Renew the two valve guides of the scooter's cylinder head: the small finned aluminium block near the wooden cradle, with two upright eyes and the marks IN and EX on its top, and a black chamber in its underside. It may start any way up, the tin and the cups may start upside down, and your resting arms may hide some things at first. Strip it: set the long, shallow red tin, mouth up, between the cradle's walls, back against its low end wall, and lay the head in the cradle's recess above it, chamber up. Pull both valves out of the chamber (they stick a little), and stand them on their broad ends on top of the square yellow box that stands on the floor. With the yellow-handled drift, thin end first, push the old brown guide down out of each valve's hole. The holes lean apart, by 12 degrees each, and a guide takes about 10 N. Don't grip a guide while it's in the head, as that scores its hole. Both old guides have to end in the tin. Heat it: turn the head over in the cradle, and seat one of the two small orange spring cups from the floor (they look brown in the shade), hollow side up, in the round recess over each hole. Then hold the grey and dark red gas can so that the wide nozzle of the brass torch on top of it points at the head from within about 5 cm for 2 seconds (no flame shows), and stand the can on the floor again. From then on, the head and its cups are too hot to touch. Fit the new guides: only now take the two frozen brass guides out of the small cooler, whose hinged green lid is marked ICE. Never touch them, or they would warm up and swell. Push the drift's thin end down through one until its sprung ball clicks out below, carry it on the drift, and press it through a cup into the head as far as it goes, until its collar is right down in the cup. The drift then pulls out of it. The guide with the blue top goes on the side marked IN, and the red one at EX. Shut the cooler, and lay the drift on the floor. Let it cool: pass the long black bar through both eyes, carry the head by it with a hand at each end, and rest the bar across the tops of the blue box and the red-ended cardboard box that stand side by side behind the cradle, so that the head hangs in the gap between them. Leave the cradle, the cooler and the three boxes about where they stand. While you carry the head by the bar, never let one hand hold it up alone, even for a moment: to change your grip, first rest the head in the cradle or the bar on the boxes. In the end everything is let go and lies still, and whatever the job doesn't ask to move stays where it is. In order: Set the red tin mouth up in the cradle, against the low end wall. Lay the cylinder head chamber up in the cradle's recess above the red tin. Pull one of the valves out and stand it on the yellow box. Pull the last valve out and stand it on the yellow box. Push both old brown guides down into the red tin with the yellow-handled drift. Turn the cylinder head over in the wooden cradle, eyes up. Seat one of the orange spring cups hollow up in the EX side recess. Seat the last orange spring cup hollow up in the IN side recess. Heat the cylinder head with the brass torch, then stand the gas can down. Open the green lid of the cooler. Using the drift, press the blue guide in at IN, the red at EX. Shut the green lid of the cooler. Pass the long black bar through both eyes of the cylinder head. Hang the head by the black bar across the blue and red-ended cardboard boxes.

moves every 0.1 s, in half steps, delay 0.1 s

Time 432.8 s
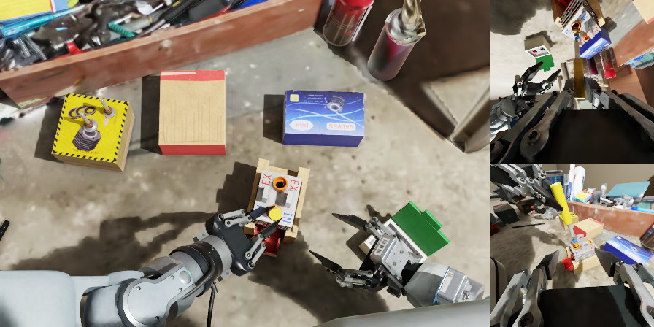C575 R530746287423542548553500585070e612670175 L513732293563558552446485583019e391639248

L500512502
L500514502
L499514504
L499512504
L500508502
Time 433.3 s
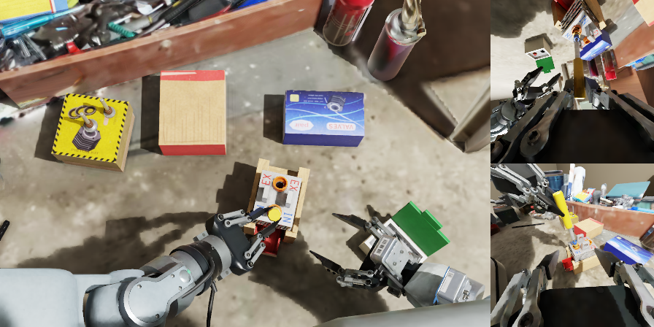C575 R530746287423543548553500585070e612670175 L513735293563559551446485583019e391640249

L500504502
hold
L502502500
L502502500
L502502500
hold
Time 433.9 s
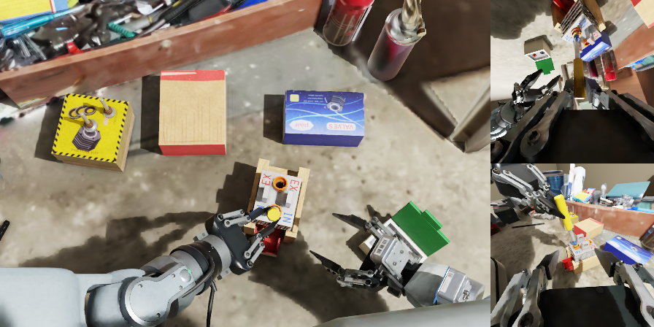C575 R530746287423543548553500585070e612670175 L513736293563559551446485583019e392640249

L502502500
hold
L502502500
L500502500
L500504500
L500506502
L502508502
L500506502
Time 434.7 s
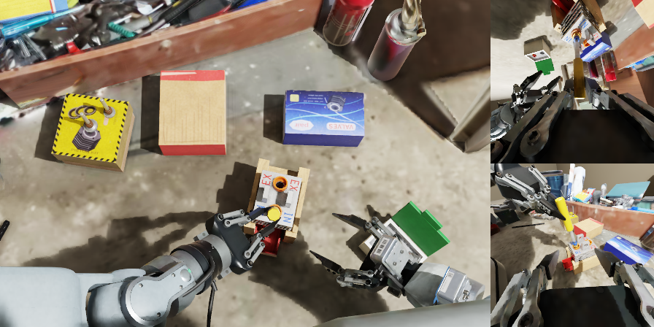C575 R530746287423543548553500585070e612670175 L513737294563559551446485583019e392641250

hold
hold
hold
L500506502
L502512502
L502514502
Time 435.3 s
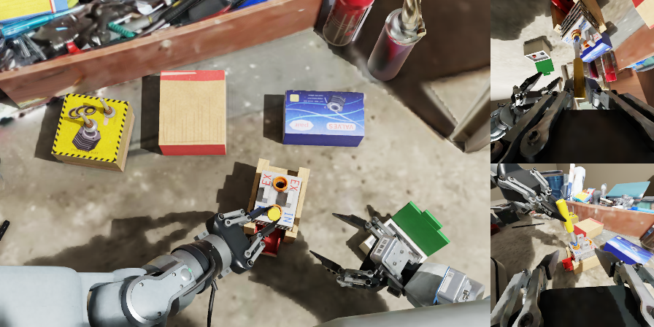C575 R530746287423543548553500585070e612670175 L513738294563558551446485583019e393642250

L500514502
L498514500
L496512499
L496510499
L496506497
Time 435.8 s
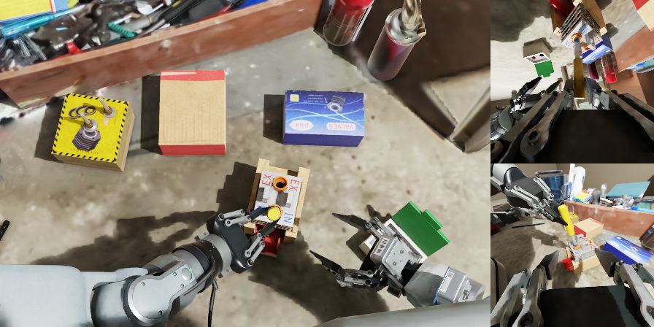C575 R530746287423543548553500585070e612670175 L513741294563558552446485583019e393643251

L496504497
L496504497
L498504498
L498504498
L496504497
L498504498
L498504498
L498504500
L498504500
L498504500
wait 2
L500494498
L500484498
L502476498
L506470499
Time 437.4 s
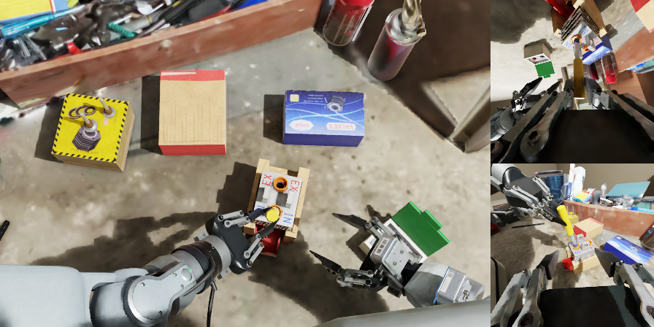C575 R530746287423543548553500585070e612670175 L513740294562559551446485583019e393642250

L506456497
L505442495
L505436493
L507436495
L508454499
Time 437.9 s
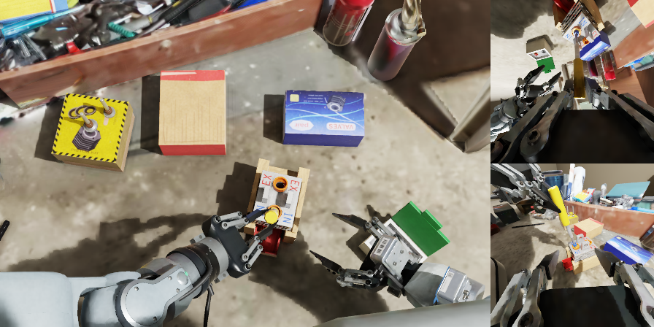C575 R530746287423543548553500585070e612670175 L512730291562560551446485583019e390637247

L508474503
L505486505
L505488507
L507488507
L505488507
L505488505
L503492505
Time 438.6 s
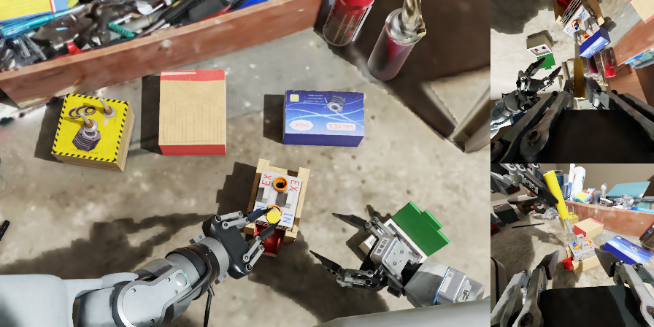C575 R530746287423543548553500585070e612670175 L513728291562559551446485583019e389636245

L502496502
hold
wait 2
R528506490498502500500 L529506496498508502490
R557514482498506498500 L558514490495516503490
R575524472495506493500 L570518490495520503490
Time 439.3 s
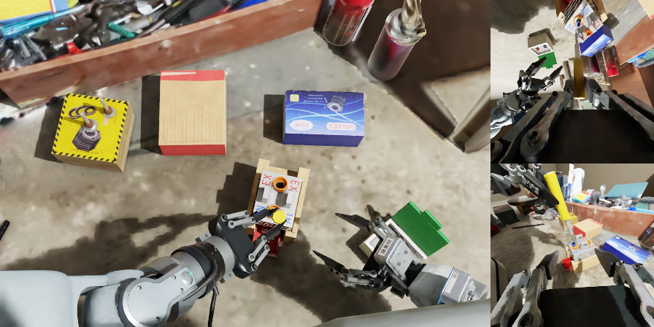C575 R533746286424542549554500584070e613668174 L517728291564560548449486585019e391637248

R551520479495504495500 L545514494495512503490
R549516481497504495500 L543514496495512503490
R560516476497506495500 L558518492495518503490
R575522470495506493500 L568518491495520503490
R551516479497504495500 L545514498497512504490
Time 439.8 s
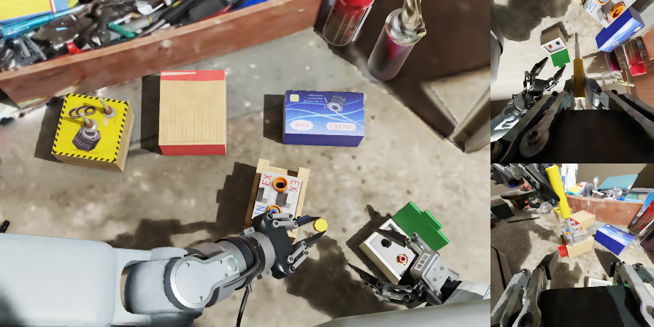C575 R548750281428547551558501582070e616662171 L532731288569563535463489592019e399643262

R549516481497504495500 L545514496497512504490
R560516478497506495500 L556520492495518505490e543526540
R575522472495506493500 L568518491495520505490e552528546
R552518477497504495500e518476499 L545516498495512503490
R551516479497504495500e518478499 L545516494495512503490
